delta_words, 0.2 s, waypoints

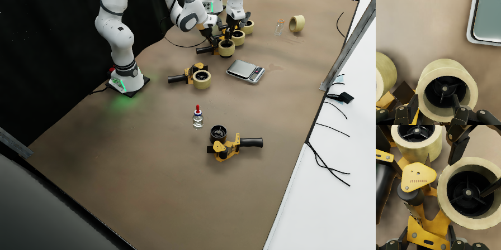R 119 806 1269, 39 91 17, 40 0 -92, 59. L 211 760 1249, -9 99 5, -45 0 -89, 55. Camera 867, -5 80 60, 100 6 0

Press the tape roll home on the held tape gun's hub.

R right 0 tipaway 0 close 40 L left 8 down 12 near 14 tipleft 1 open 23
